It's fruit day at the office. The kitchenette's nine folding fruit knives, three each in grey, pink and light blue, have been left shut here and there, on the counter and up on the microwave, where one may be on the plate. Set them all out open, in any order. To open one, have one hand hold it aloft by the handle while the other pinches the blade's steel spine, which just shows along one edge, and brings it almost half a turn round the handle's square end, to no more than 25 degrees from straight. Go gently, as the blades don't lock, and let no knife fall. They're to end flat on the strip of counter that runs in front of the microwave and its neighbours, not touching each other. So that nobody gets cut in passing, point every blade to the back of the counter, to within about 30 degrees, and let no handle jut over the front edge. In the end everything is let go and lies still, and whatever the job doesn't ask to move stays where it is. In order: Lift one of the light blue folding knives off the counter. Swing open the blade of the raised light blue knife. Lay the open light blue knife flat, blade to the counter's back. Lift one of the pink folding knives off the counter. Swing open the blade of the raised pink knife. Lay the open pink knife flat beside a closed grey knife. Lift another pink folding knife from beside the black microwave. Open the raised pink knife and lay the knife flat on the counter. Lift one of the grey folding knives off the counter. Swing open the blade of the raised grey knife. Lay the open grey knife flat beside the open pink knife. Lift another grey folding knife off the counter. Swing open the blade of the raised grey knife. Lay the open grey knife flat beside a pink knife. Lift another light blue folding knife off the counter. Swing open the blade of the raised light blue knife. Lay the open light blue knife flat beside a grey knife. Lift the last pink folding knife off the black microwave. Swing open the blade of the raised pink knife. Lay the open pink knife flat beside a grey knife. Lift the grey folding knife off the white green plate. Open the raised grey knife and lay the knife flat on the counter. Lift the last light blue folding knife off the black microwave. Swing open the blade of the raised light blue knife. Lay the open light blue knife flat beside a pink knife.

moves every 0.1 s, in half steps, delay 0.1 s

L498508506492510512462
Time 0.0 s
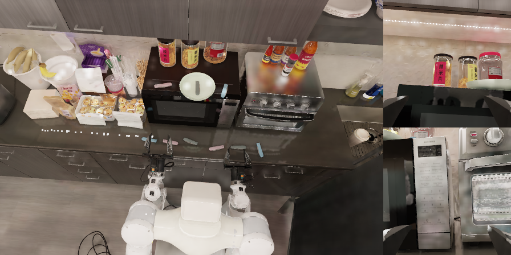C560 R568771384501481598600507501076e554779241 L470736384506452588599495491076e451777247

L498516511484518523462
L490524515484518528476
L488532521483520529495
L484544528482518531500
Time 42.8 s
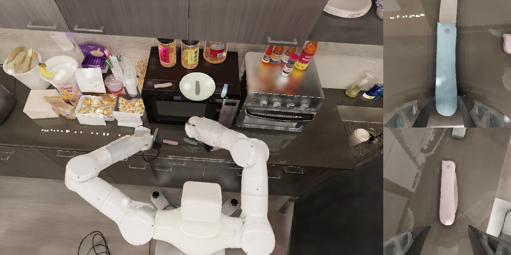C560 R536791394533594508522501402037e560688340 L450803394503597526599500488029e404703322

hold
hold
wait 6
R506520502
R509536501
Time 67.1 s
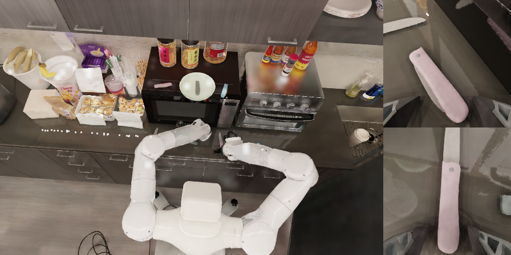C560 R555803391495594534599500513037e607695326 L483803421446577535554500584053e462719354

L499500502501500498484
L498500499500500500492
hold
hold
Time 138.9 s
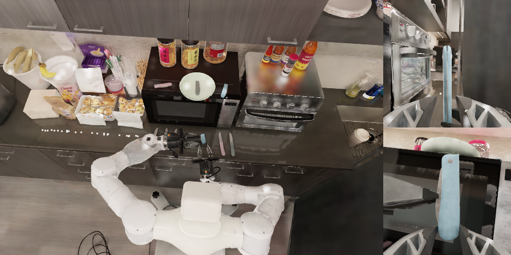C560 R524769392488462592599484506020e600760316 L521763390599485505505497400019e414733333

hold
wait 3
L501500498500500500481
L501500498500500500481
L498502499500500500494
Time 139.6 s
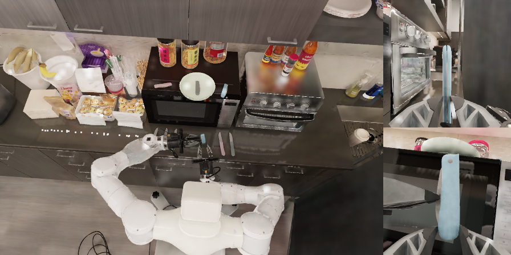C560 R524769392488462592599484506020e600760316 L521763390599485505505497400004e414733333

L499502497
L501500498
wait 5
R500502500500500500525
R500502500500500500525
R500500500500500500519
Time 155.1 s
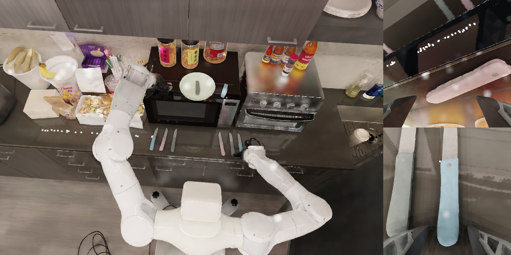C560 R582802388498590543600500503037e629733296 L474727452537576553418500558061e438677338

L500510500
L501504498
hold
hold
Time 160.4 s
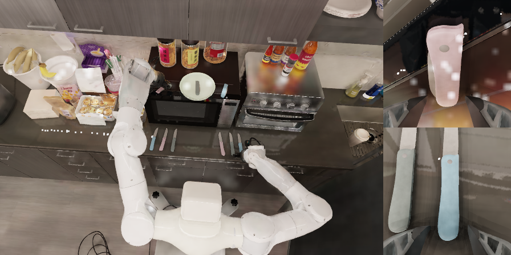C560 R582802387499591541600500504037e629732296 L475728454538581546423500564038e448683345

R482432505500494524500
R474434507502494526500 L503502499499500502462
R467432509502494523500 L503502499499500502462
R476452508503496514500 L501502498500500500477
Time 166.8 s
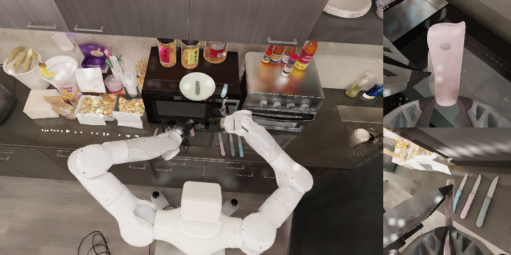C560 R510745399421557523562575524000e612723325 L505747409538552577424565494020e423671322

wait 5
R500500500500500500514
R500500500500500500512
R499502502500500500508
R496504502
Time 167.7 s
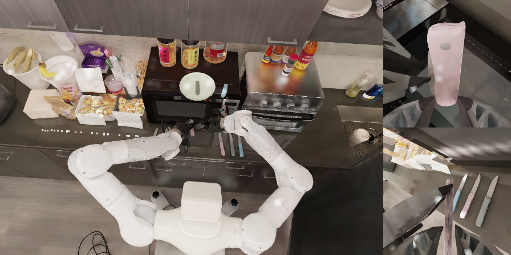C560 R510745399421558522562575524011e612722325 L505747409538552577424565494020e423671322

R497504501
hold
R500502500500500500488
R500502500500500500488
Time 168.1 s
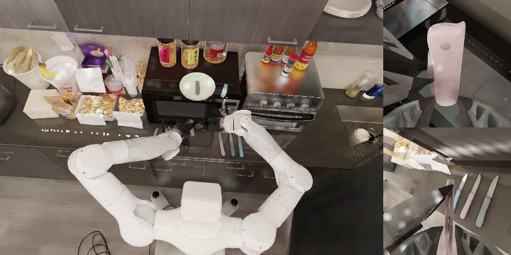C560 R509745399422558522562575524006e612723325 L505747409538552577424565494020e423671322

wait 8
R501500498
R503498499
hold
hold
hold
hold
L500500500500500500514
L500500500500500500506
hold
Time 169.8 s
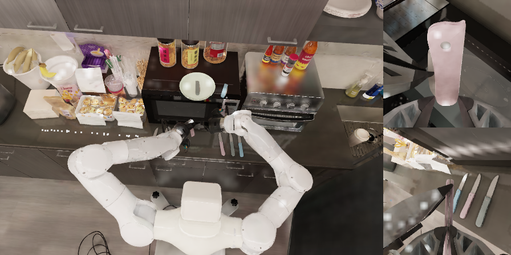C560 R509745399421558522562575524001e612723325 L505747409538552577424565494022e423671322

hold
hold
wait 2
L500502500488510499500
L503502499477520499500
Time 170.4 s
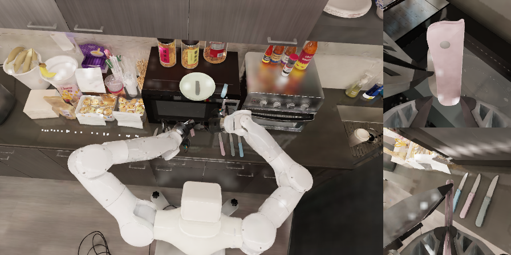C560 R509745399422558522562575524001e612723325 L506747408540553575424565494026e423671322

L493496507475520498500
L493498507475520498500
L493498507475520498500
L496500507475520498500
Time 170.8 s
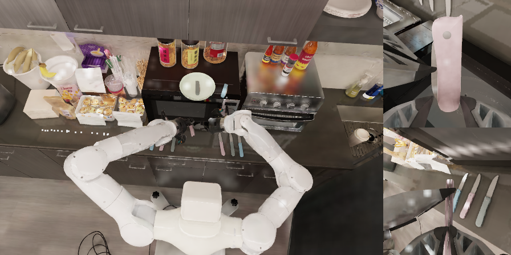C560 R510745399422558522562575524001e612722325 L507747408551564558424565495026e420672320

L496498507475520498500
Re504486498 L497498505475522498500
Re504486498 L497498508477522499500
L497498508476520500500
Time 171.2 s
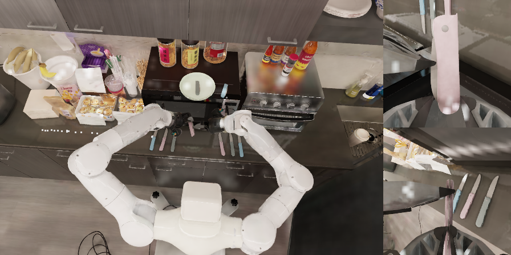C560 R509745399421558522562575524001e612721325 L506748407560572535424565496026e421674324

L498498506474520499500
L500498507475522498500e531528547
L497500508477522499500e534534549
L500496507477520499500
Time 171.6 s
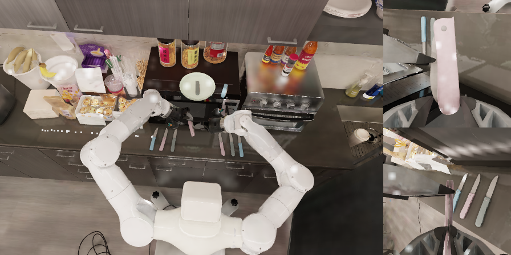C560 R510745399422558522562575524001e613721325 L506748407565576506424565496026e428679333

L500496507487510498500
L498490506494504494500e478564519
L497490508
hold
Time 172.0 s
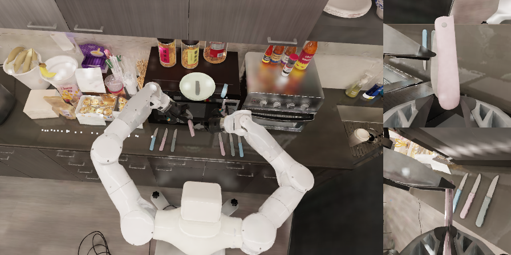C560 R509745399421558522562575524001e613721325 L506747408566575496424565496026e427692340

hold
hold
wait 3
L500500500500500500518
L500500500500500500518
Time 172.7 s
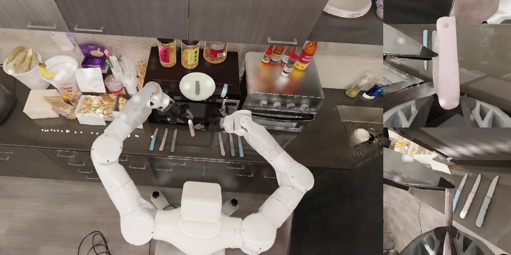C560 R509745399421558522562575524001e613721325 L506747408566575496425565496030e427692340

L500500500500500500510
hold
hold
hold
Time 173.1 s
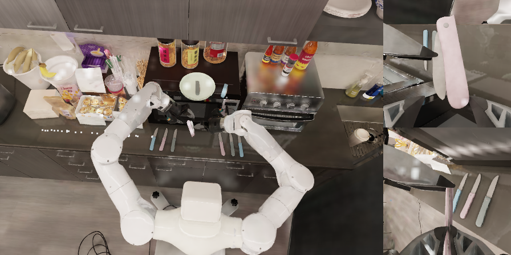C560 R509745399422558522562575524001e613721325 L506747408566575496425565496044e427692340

hold
R501498498506504502499 L500500500492492497500
R504498498509510504499 L500502500484482494500
R502498489514518507499 L496502502483478493500
R503496488522524507499 L497502501483478493500
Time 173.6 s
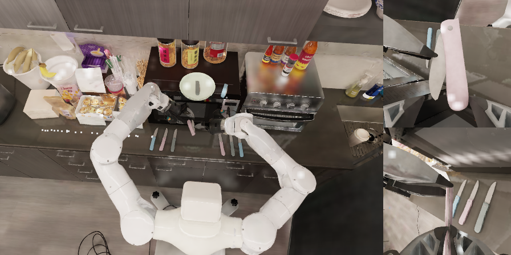C560 R510744399422556528562574524001e614721323 L506747408568574496427567487044e427692340

R502496479523524508499 L500502500489488498500e488520499
R502496479523524508499 L501502496e491522503
R501500477523524508499 L504496498
R500500478523524508499
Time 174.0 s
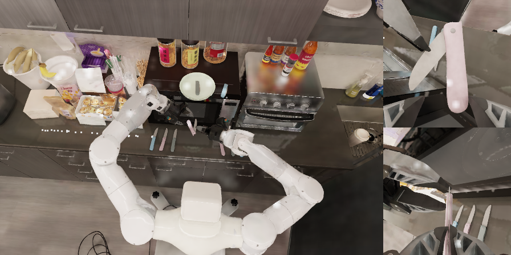C560 R513743399429543556563573524001e622726313 L506748408570572497430567475044e424695339

R498504477521522509499 L493512493500500500484
R498506477521524509499 L483524486500500500484
R498506477522524507499 L487518487500500500491e478522493
R498508474522524507499 L499506490e488520497
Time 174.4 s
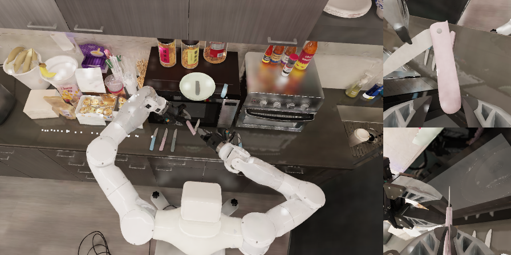C560 R515741397439528574563573525001e624729309 L504749407570572497430567476029e422695338

R495510479513516506499 L501502491489488495472
R491512482505508503499 L491510492478476493472
R495506489508508503499e491524503 L485516490475474491480
R495506489508506503499e491526503 L485516487477472492480
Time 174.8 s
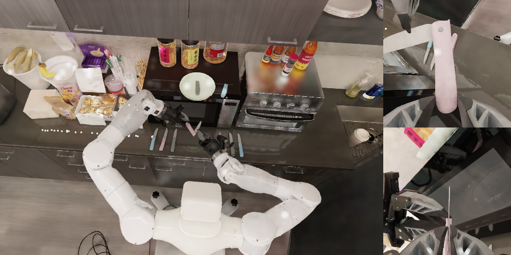C560 R516741394451514586564573525001e622734309 L502752405573569498436566461020e418699336

R495508489505506503499 L485518487477472492480
R495504489505508503499 L487514487475472491490
R497506491505508503499 L487516487474472492490
R495508489506508502499 L487516487476472493490e471522476
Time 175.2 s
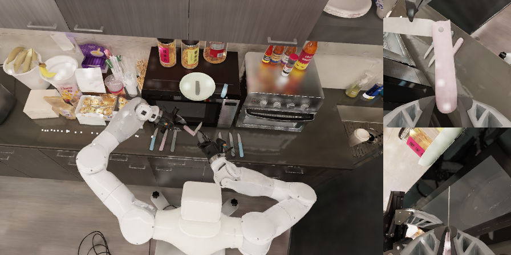C560 R516741394456508590564573525001e620738310 L500755402577564501451561438020e412701332

R495508489506508502499 L488514485477470492490e468524472
R493506488507506504499 L487512484477470492490
R495504489507506504499 L490512483477472492490
R496506492505508503499 L491514484477470492490
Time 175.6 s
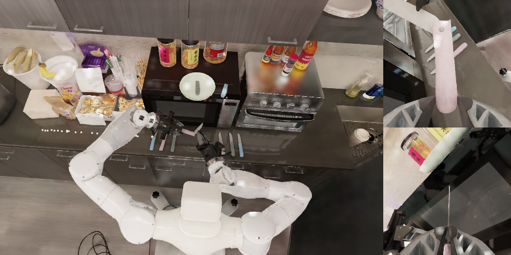C560 R516741393462502592564572525001e618740312 L498757399580560506467552421020e407705327

R497506493506508502499 L492512483474470492490
R496506492508508503499 L493512481474472492490
R497506493508508503499 L495510482477470492490
R496506492505508503499 L493510481477470492490
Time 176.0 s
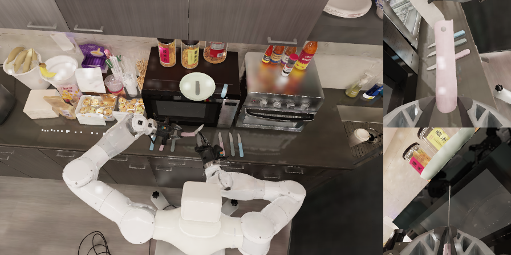C560 R516741392469495595565572525001e614745314 L498759394582556513490535407020e402707320

R498506492505508503499e478536497 L496508481476472493490
R497506493508510503499e478542493 L498506482476470493490
R498504496503506502499 L498504489488482497490
R498506496501504503499 L498504492491486496490
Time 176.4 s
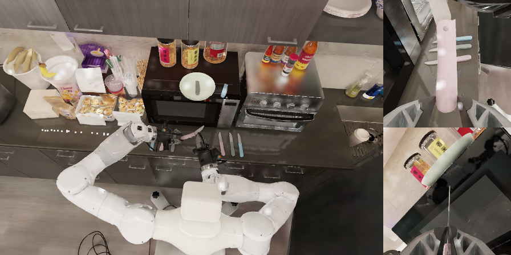C560 R516742390475490596565572524001e610751314 L497760390581555519510519402020e398709314

R501502496505506503499 L502502489484482494490
R498504496505506503499 L501504488484480494490
R498506496503504502499 L499504490486482496490
R498506496503504502499e486530486 L501502488486482496490
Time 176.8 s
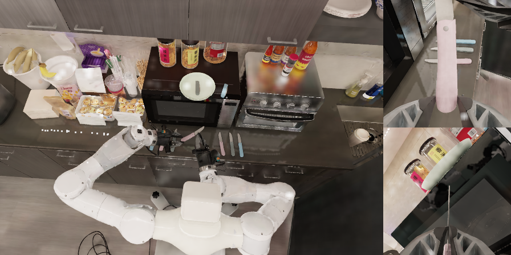C560 R516742390479486597565572524001e608754314 L498761387581554523523508403020e397711310

R498504496504506501499e483534482 L501502488486482496490
R499504497 L500500493489486498490
L501500498496494499490
hold
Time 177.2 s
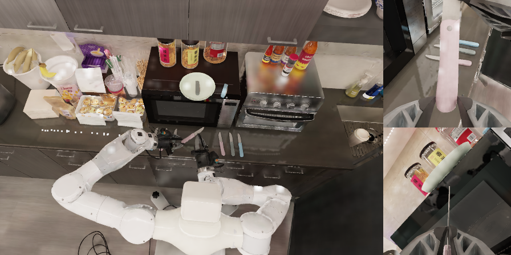C560 R516742389482483597565572524001e605758313 L498761385580554527533499406020e395712308

hold
hold
R500502500500500500517
R500502500500500500517
R500502500500500500512
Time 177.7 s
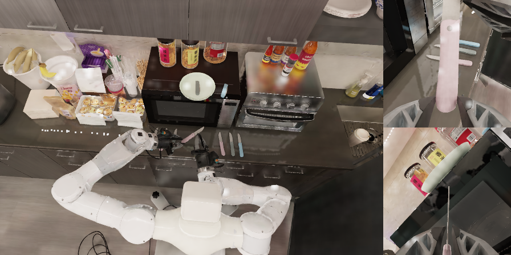C560 R516742389482484597565572524011e605758313 L498761386579554528533499406020e395712308

hold
hold
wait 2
R499500497
R500500493
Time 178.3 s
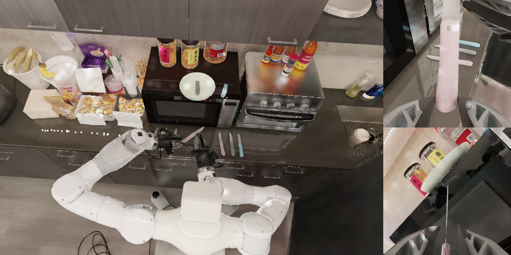C560 R516742389483483597565572524017e605758312 L498761386579554528533499406020e395712308

R504504469
R507510450
R495482472496490495520e514502478 L500504500492490504490
R482450502497482491520e518478502 L499506502486478510490
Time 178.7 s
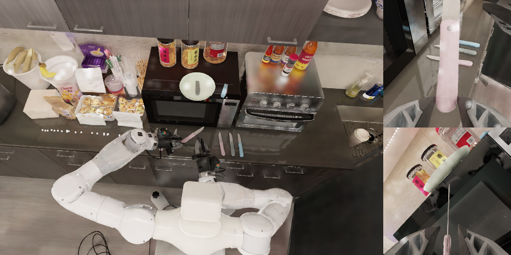C560 R517743384483483597565572524017e607759310 L498761386579554528533499406020e395712308

R489446509503490495511 L503502495492484509490
R489450524500494493500 L503506495492486509490
R483450539492494487500 L500514500489482509490
R484434542495496489500 L503514499489484509490
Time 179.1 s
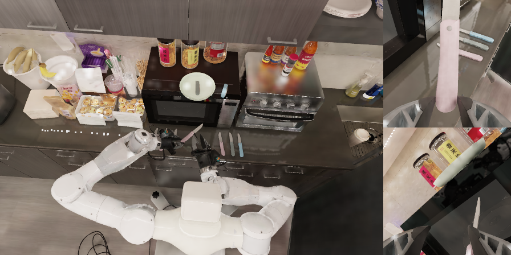C560 R514735387472490596569568527037e609754313 L497763387570563535549494413020e396711308

R485440543493496488500 L500518500489482509490
R487444552490498486500 L499520502488480511490
R491444549492500487500e478472540 L501522498488482511490
R493448550488498485500e475470541 L502526501488482511490
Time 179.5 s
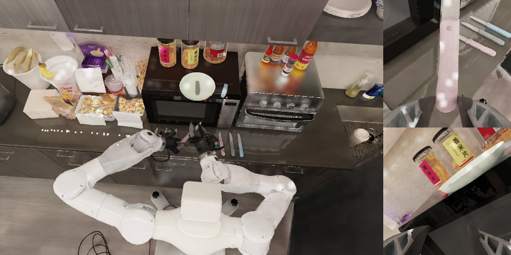C560 R511726396469499595574563525037e606748321 L497766388561570538561491421020e397709311

R494454556483498482500 L499534502487478513490
R498456547490500486500 L500528500489484509490
R499462548487500484500 L500532500488482511490
R498470557477500477500 L496544507484472513490
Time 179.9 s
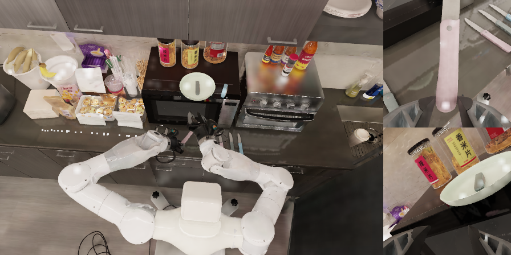C560 R509718407468514594581555519037e600739330 L497772389548578540574489433020e401707318

R503462560478502476500 L497552505483472515490
R505472557478502476500 L494554506483472515490
R507482550475502476500 L497554505483472515490e540506551
R508488546474502478500 L497554505482470517490e545510552
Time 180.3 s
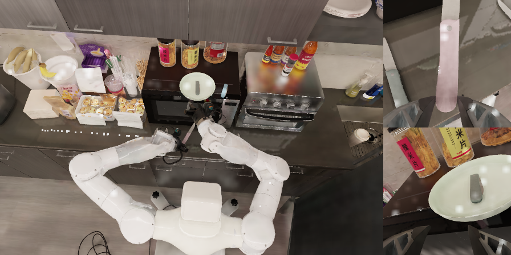C560 R509714418473537589591541510037e593727338 L496783390530587538587490452020e408705328

R507492543474502478500 L498550506483470515490
R508498542473502475500e460418517 L498548506483472515490
R509502537473502475500e461412512 L496550502483472515490
R512502532477504477500 L496546502484474513490
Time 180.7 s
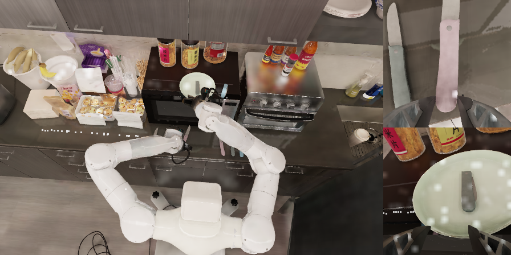C560 R510715426482559579596526503037e584714342 L495793391513594531596495474020e418707338

R508500520486504486500 L497530501489484509490
R503502517486502488500e472450498 L499524502497494505490
R503506517483500486500e469442496 L497524501
R506502516486502486500 L497526498e499522502
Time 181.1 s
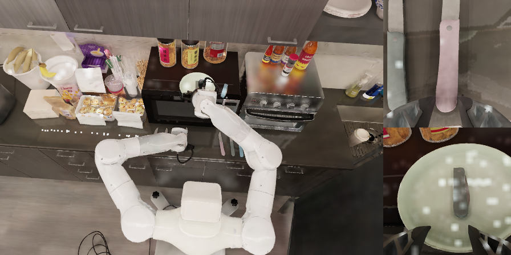C560 R511717430489569571599517499037e578704343 L495799392505596526599499484020e424708343

R504502512489502491500 L498518499e497520501
R502504511489500491500 L498510499
R503504509488500489500e465456491 L498504503
R501504510488502489500e457452488 L499506502
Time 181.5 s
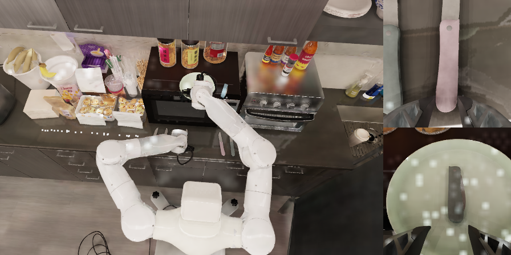C560 R512719433495578563600508498037e569697343 L495803391504597526599500484020e425711343

R509498516490504486500 L499506502
R503502509491502492500 L500506500
R502498504 L498504499500500500519
R502496501e499488494 L499504497500500500519
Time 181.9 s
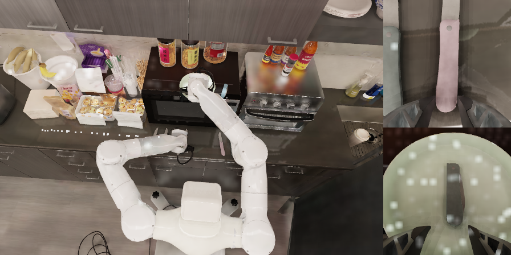C560 R512720435501582557600501496037e561691341 L495803392505596526599500484021e425711343

Re501488496 L499504497500500500514
R500496500 L499504497
L499504497
L499502497
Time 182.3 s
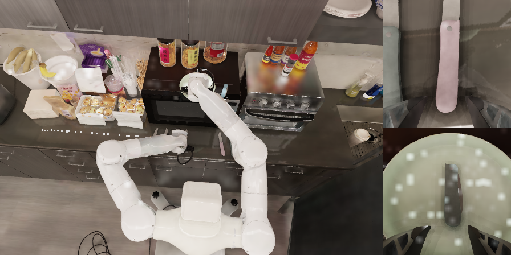C560 R512719435502582557600501496037e560690341 L495803392505596526599500484037e425711343

L499502497
L499502497
L499502497
L499502497
L499502497
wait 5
R502504501
R504510505500498500500
R506510506
R507512507
R506514509501498498500e505492496
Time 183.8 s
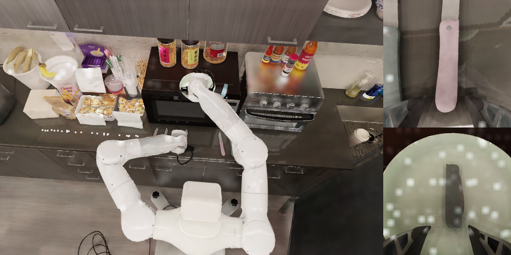C560 R512720436501582558600501497037e561690341 L495803392505596526599500484037e425711343

R506512506e505490496
R511506505499498497500
R506508506
R507508507
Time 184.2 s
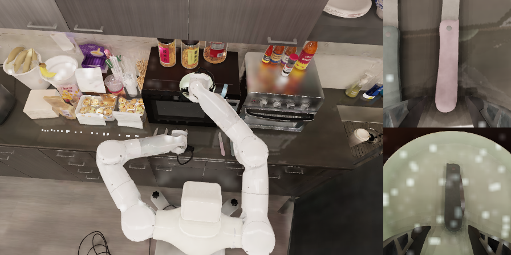C560 R513722437500582558600501499037e561689341 L495803392505596526599500484037e425711343

R507512507
R506516506500498500500
R504514505
R507512504
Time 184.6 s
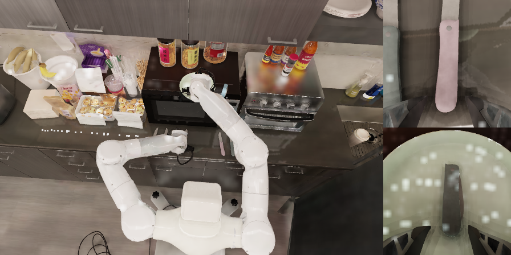C560 R513723438499582558600501500037e562690341 L495803392505596526599500484037e425711343

R506514506500498500500
R506512506
R506510502e501494498
R504508501e501494498
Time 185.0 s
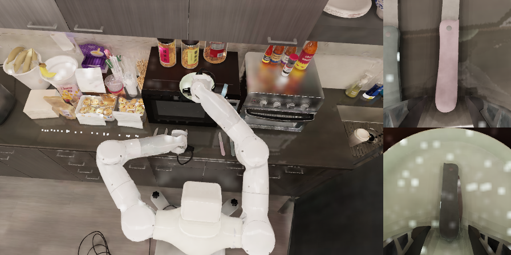C560 R514726439498582558600501501037e563691341 L495803392505596526599500484037e425711343

R506504502
R503506502
R503508502
R504510501
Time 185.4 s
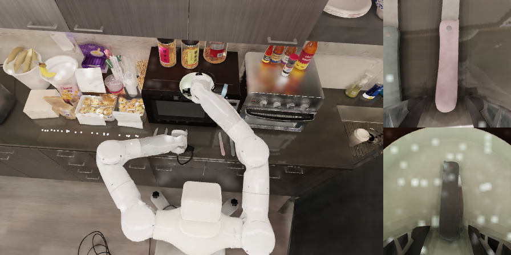C560 R514726439499582558600501501037e563690341 L495803392505596526599500484037e425711343

R504512501
R504514501
R500500500
R500500500500500500500
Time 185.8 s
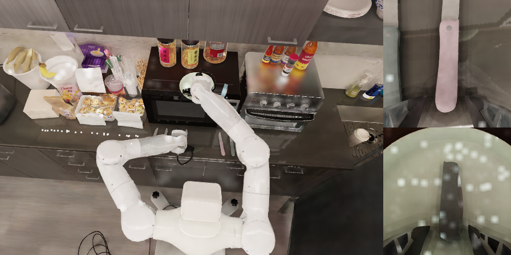C560 R514726439498581558600501501038e563690341 L495803392505596526599500484037e425711343

hold
hold
hold
hold
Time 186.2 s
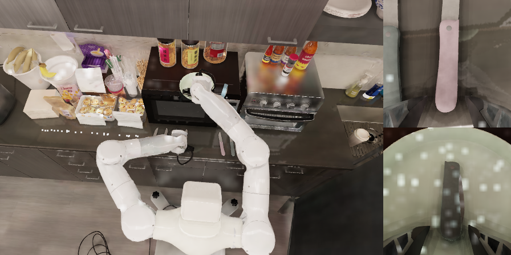C560 R513726439498581558600502501038e563690341 L495803392505596526599500484037e424711343

R504502501500500500462 L498474499
R504504501500500500462 L498446499
R503504499500500500477 L503448507502510497500
R501504498500500500480 L505472503504520493500
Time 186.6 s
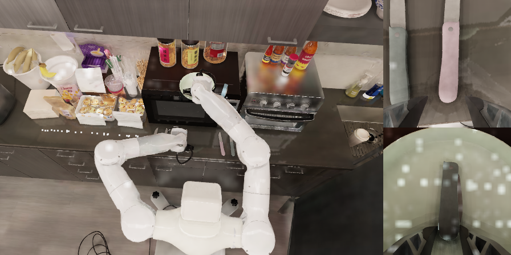C560 R514726440498581559600502501020e564690341 L494798391505597525598499482037e423709342

R500504500500500500480 L502484501504522493500
R502504501498500499480 L503480502504524493500
R500474500 L505476503506522494481
R500444500 L505474503506522494481e480508484
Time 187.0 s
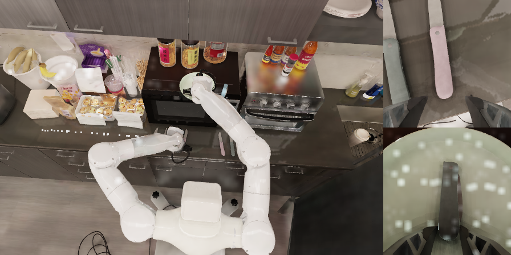C560 R514726440499581558600501501020e564690341 L495795390513596525594496466033e419708339

R500452500 L505482503502514497490e487508491
R517464482507494493490 L504482505502510497500
R531464461512486482490 L507476504505516496500
R531462465512488482490 L504478505505514496500
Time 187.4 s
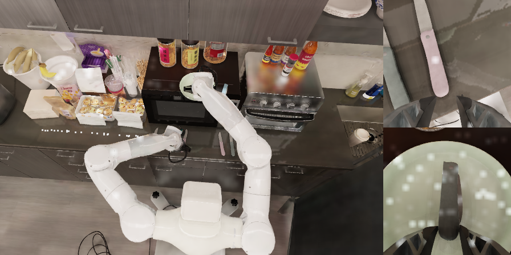C560 R516717437500580560600497504020e565687339 L495792389519595524589494454019e416709337

R532480463509486482490 L505478503503514495500
R548490457511484481490 L505474503505516496500
R550490461509486482490e574474465 L506474506505514496500
R546498461509482482490e570476460 L508472503505516496500
